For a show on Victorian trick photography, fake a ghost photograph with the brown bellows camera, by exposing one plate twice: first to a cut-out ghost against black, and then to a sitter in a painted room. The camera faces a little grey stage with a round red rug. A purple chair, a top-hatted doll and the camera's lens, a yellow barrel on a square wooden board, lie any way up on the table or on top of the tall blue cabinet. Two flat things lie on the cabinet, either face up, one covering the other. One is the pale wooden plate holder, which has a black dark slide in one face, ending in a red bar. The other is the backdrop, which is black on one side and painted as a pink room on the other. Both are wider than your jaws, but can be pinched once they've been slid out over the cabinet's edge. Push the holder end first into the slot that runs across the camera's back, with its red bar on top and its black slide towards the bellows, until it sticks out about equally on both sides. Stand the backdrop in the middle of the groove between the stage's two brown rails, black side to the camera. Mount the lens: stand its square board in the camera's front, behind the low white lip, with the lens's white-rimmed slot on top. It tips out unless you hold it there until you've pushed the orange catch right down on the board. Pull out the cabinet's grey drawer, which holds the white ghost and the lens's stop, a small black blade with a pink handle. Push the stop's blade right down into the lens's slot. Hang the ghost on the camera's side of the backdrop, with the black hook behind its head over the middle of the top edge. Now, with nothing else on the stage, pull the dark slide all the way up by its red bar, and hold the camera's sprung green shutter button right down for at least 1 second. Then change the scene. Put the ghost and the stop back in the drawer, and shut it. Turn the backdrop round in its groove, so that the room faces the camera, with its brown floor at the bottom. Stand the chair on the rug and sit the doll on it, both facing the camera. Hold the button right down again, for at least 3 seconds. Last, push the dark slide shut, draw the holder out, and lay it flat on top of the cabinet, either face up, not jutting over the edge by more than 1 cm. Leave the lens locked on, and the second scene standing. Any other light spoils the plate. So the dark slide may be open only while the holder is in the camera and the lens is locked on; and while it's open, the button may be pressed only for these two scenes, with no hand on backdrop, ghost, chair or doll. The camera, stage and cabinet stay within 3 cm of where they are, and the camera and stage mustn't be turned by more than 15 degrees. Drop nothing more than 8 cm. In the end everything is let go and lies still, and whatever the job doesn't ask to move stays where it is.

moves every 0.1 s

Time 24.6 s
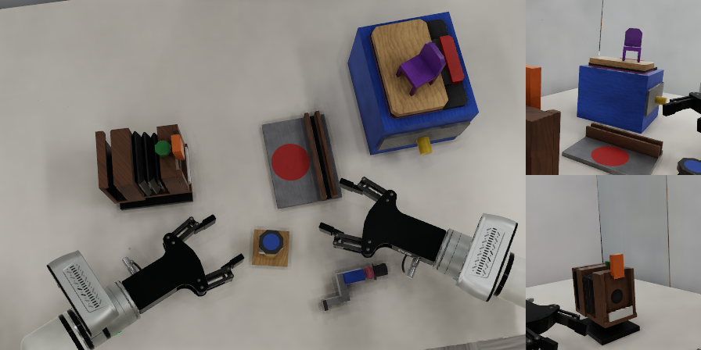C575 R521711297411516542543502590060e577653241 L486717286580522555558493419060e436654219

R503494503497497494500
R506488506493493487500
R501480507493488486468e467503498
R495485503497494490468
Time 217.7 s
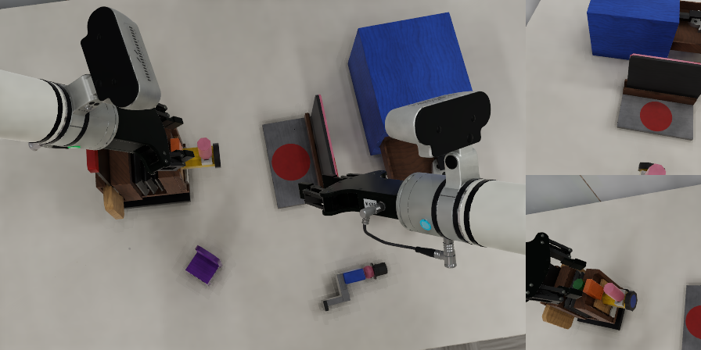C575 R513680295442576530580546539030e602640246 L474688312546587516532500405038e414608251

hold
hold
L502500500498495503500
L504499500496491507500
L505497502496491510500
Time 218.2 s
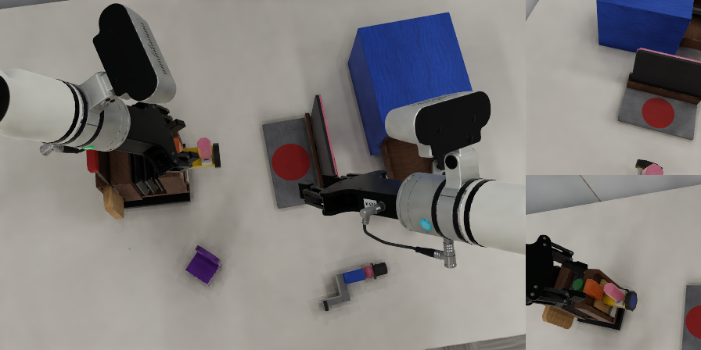C575 R513680295442576530580546539030e602640246 L475688311539591516542498409038e416605253

L504496503497491510500
L505497502496491510500
L506498500496491510500
L506497501496491510500
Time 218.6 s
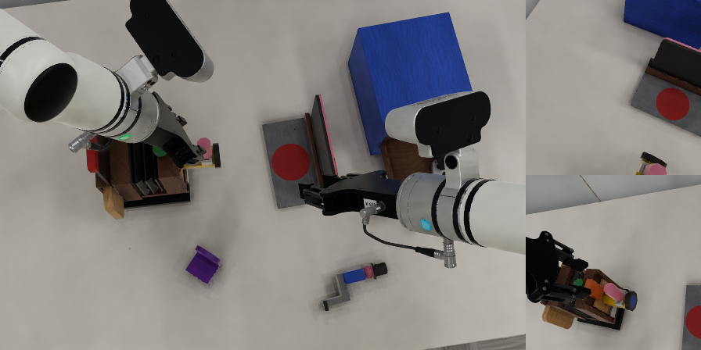C575 R513680295442576530580546539030e602640246 L477687312524596514556498417038e424600259

L506497501496491510500
L504498501498495506500
L503499500
hold
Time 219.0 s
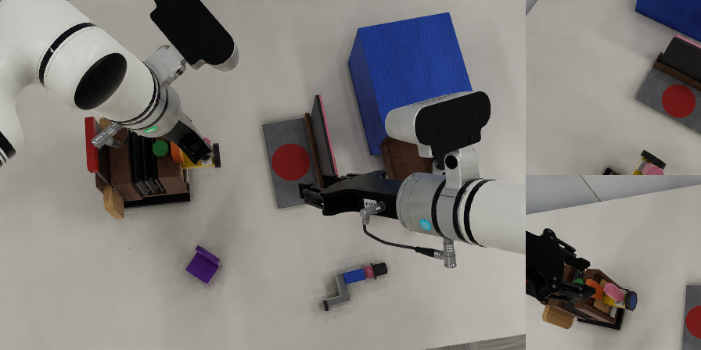C575 R513680295442576530580546539030e602641245 L478687312517598513561500421038e428597261

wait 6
R494504503506497502500 L492498488504500494500
R488508506513494503500 L483496476508499489500
R492508505509497503500 L478497483506498492500
R492507506509497503500 L478496485506498492500
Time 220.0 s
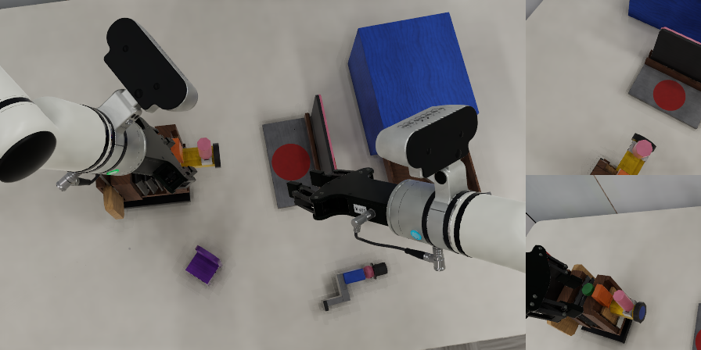C575 R509682297437569536575542551030e602644239 L474686305528594520560500420038e413598252

R489509508514495503500 L483493479509499489500
R492507505509497503500 L480498482506498493500
R493507506509497503509 L480497483506498492500
R489509507513494504509 L482493479509499488500
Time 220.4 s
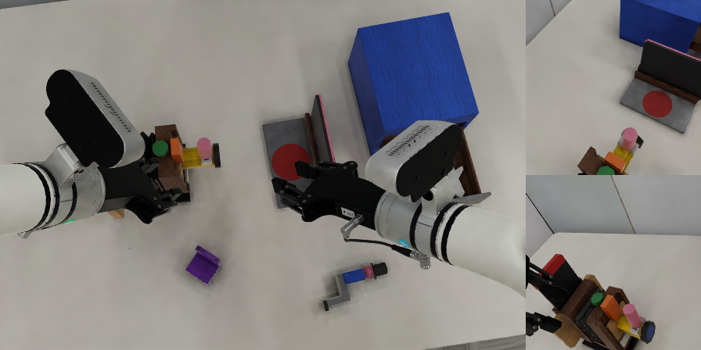C575 R505685299431560542569535564035e602646233 L469683297540586530560500420038e399599236

R493509505508497503506 L480499481505497492500
R493506507509497503500 L480499481505496492500
R488508507514494503500 L483493477509499489500
R494508505509497503500 L481499479505497492500
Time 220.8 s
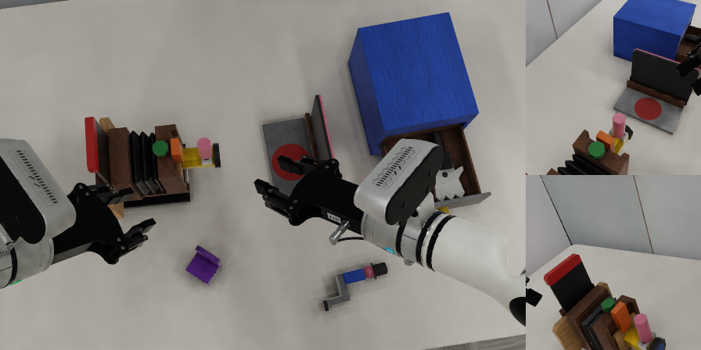C575 R501689301426550545562527574038e603646231 L462682288550577539560501420038e391600216

R495507507509497503500 L481499480504496491500
R490508508513495503500 L483494478508499489500
R494507508509497502500 L483500478503495490500
R496503509508498503500 L488501480501495491500
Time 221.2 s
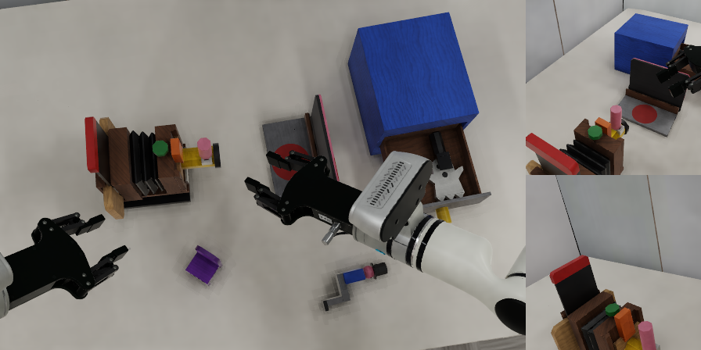C575 R497692303421540547557519580038e604643236 L455681281558567546561502421038e390606196

R494504506509496502500 L490497484504498492500
R497505508509497501500 L490499484503498492500e513523463
R497500509507498502500 L493499487502498493500
R497501505505498501500 L495499490502499494500
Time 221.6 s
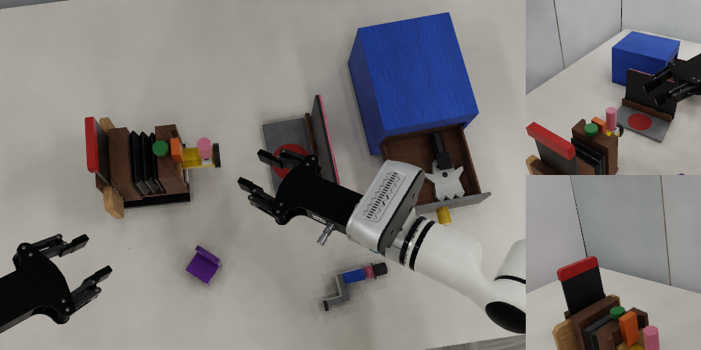C575 R495694304418533547553512584038e603640245 L452680275563559550562501421038e394613184

R496501506506498501500 L497499495501499497500
R495503505506498501500
R495503504506497501500 L501498501
R494501503506497502500
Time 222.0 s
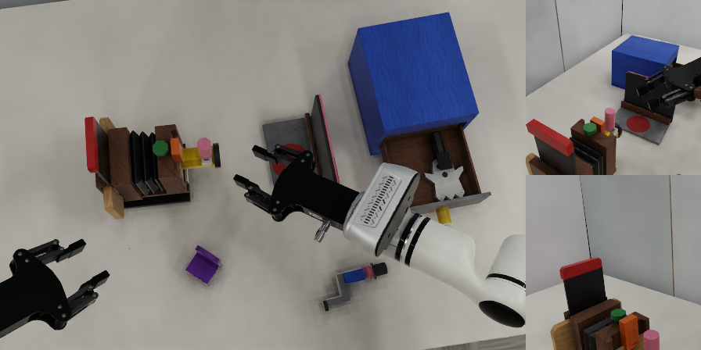C575 R493695306416528547550506586038e600639249 L451680274564558551563500422038e395614182

R495502504506498501500
R494502503506498501500
R496502502503498501500
R498500501
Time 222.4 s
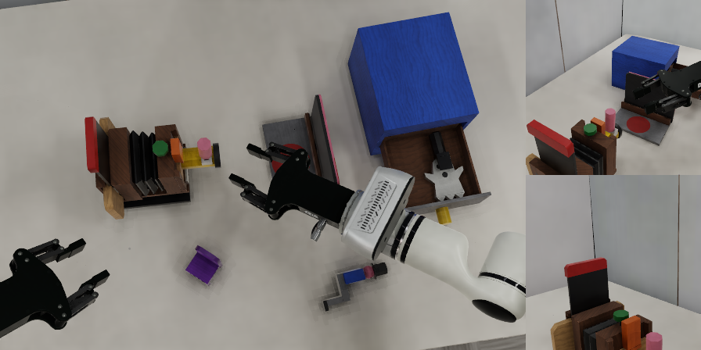C575 R492696307415524546548502588038e597640251 L451680274564558551563500422038e395614182

R499499501e500502497
Re500503496
hold
hold
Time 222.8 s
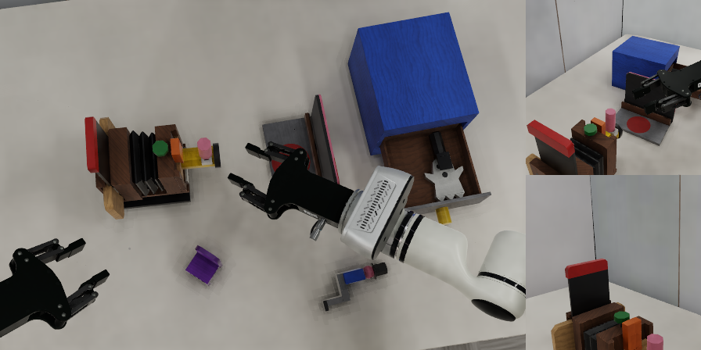C575 R492696307414524546548502588038e597640251 L451680274564558551563500422038e395614182

hold
hold
R488503508
R476507516
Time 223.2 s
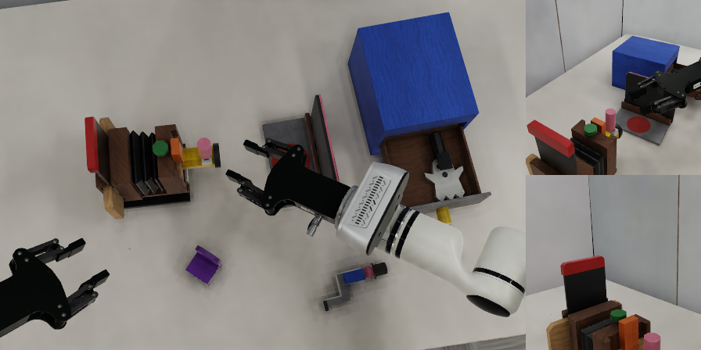C575 R489698309415525546548501588038e595641252 L451680274564558551563500422038e395614182

R475503512
R477501508
R479503510
R485501506
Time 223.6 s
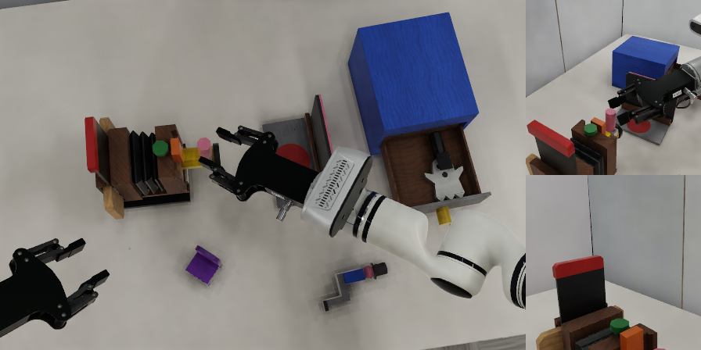C575 R481699313415525546548501588038e586643255 L451680274564558551563500422038e395614182

R490500502
R493501503
R495500501500499501467
R497499499500499501467
